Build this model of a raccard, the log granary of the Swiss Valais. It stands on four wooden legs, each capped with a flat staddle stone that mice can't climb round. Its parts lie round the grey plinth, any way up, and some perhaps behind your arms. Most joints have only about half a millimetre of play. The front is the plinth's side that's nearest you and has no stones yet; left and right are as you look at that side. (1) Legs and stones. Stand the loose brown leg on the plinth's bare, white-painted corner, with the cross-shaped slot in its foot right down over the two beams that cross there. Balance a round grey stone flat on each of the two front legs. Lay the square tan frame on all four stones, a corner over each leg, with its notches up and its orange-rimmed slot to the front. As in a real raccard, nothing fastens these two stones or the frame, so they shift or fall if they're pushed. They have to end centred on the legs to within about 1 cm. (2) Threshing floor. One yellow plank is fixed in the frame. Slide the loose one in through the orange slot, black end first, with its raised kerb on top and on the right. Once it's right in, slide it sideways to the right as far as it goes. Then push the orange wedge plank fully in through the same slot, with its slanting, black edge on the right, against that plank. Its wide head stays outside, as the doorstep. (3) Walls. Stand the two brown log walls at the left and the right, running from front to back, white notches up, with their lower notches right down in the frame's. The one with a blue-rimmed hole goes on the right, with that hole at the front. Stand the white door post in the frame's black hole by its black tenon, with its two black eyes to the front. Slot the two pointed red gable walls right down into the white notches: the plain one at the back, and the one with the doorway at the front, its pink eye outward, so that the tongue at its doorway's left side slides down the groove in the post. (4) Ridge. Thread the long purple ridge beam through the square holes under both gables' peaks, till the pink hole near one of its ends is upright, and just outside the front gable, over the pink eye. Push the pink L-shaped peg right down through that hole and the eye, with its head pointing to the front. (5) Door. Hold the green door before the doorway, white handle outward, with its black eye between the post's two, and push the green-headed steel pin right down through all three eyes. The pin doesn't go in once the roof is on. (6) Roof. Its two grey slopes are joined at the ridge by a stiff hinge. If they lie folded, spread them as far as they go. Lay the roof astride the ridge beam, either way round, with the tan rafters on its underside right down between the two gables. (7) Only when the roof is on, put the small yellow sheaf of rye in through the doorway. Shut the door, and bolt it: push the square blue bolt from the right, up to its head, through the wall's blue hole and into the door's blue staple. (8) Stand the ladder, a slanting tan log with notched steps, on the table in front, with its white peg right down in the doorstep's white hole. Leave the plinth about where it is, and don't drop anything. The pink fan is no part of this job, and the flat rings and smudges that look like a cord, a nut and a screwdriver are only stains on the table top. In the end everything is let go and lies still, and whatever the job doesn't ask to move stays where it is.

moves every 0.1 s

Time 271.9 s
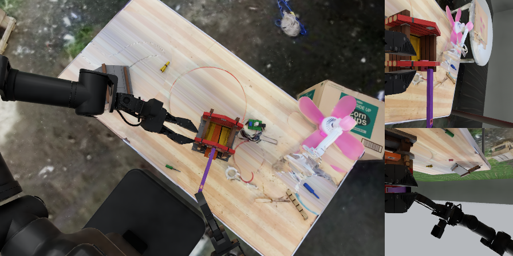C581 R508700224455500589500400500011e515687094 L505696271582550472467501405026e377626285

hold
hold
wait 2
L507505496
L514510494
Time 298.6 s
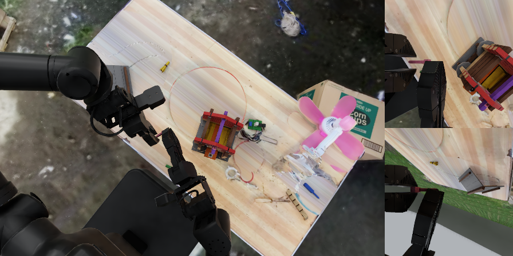C581 R481692276463525589456411507009e520703140 L471696269522596481537474411022e382603279

L498494502
L494489502
L490485502
L488481502
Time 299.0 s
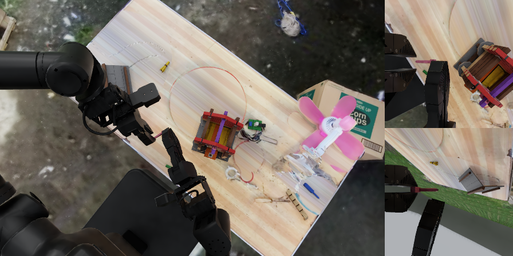C581 R481692276463525589456411507010e520703140 L468691269522596481537474411022e378603278

Re507497498 L486479502
R509496497501502496491e511496494 L492477500500498497500
R516493493502504490491 L498477498499496495500
R521490492503506486491 L509482494497494491500
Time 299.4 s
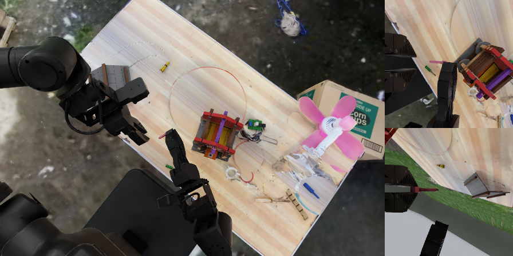C581 R486690275469527591448415507010e523702138 L466681268528594480539470413022e371603275

R522490491504507484491 L519487491496493487500
R521490491504507483491 L522490489495492486500e476530500
R519490491504507483491 L521490488495492486500e477534500
R518490492504507483491 L522490488495492486500
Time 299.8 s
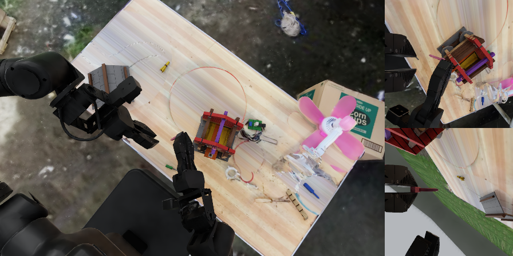C581 R495686272486527595429430509010e526700134 L475676264549584479541456420022e362614274

R517492492503507483491 L522490487495492486500
R515492492503506484491 L519492489496494489500
R514492491503506484491 L515494490497496493500
R515493491503507483491 L508498494498498497500
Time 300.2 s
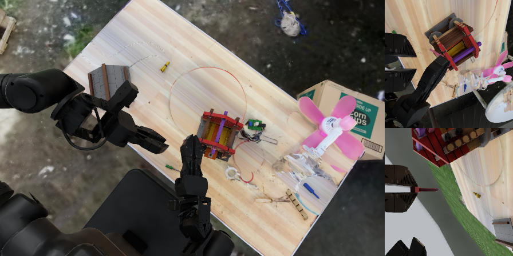C581 R504682269503523597415449515010e528699131 L482673260562576479541446426022e358621274

R514493492503507483491 L502500497
R514493492503506484491
R514493492503506484491
R516494492503507483491
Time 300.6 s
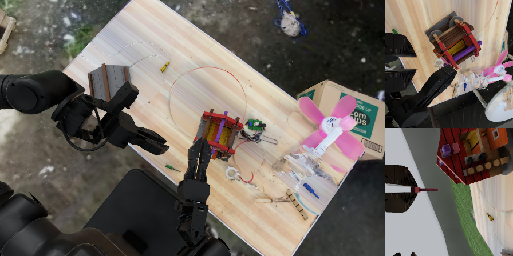C581 R510678267517517597408468521010e530697129 L482673260562575479541446426022e358621274

R516494491503506483491
R518493490503506484491e513490489
R518494491503506485491
R510496495502503490491
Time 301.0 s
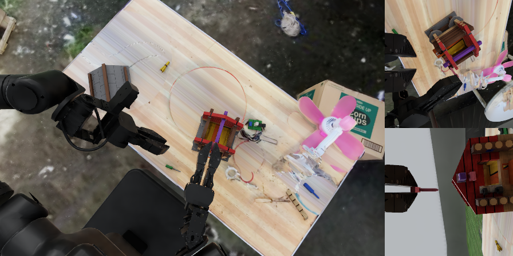C581 R519675263529506595405489530010e534694125 L483673260562575479541446427022e358621274

R506505496501502493491
R507510496501503493491
R506515496500503494491
R503510497500502496491
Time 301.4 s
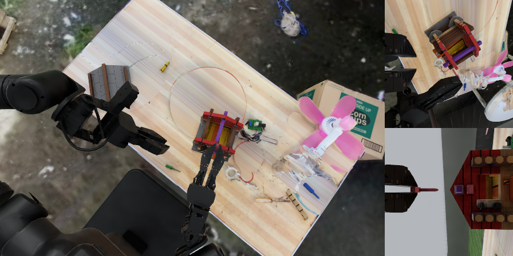C581 R522677262534500594406498534010e534693122 L483673260562575479541446427022e358621274

R500510499
R499509499 Le499505500
R499510499 Le499505500
R499509499
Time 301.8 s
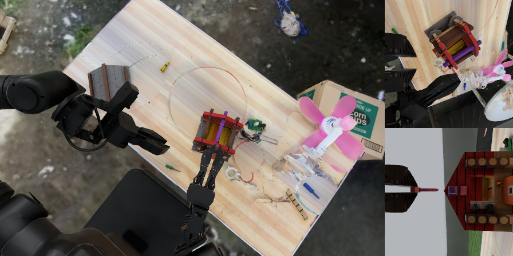C581 R522680262534500594406499534010e534693121 L483673260562575479541445427022e358622274

R499510500
R499509500
R499506499e503497498
R499502499e504497499
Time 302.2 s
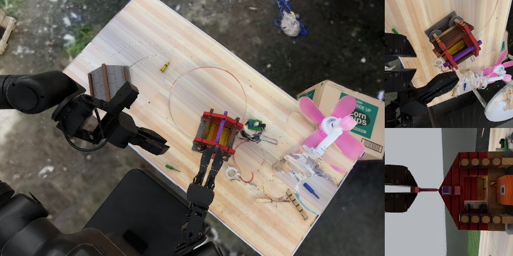C581 R522683261534500594406499534010e534693120 L483673260562575479541446427022e358622274

hold
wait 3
R499501500
R499502501500499500491
R500502501
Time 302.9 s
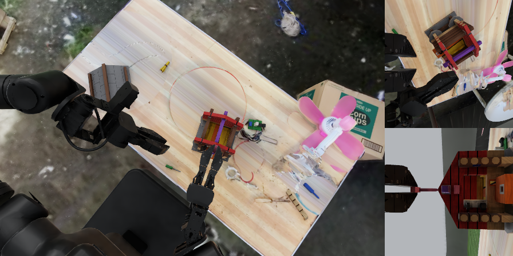C581 R522683262534500594406499534010e534692120 L483673260562575479541446427022e358622274

R501502501501499500491
R500502501
R500505500
R499505500
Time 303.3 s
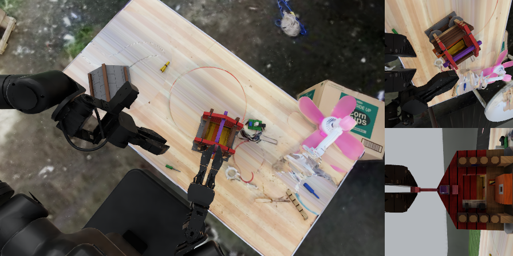C581 R522684262533499594406499533010e534692120 L483673260562575479541446427022e358622274

R500505500
R500504500
R499504499
R499504499
